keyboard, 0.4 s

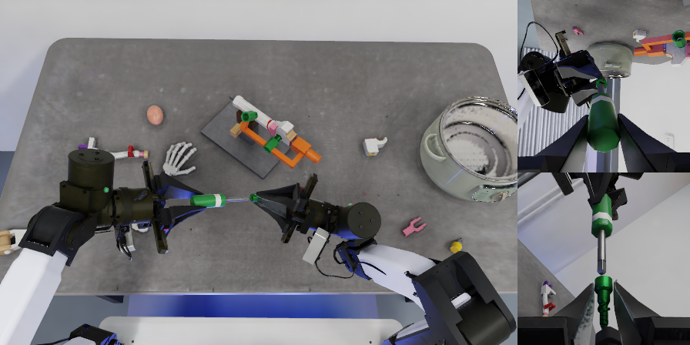R 16 683 271, -96 -19 21, 27 -82 49, 14. L -92 633 244, 87 44 23, -29 6 96, 23. Camera 928, 2 90 43, 100 -2 0

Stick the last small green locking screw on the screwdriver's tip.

R> x14 L> d8 f2 w2 x23
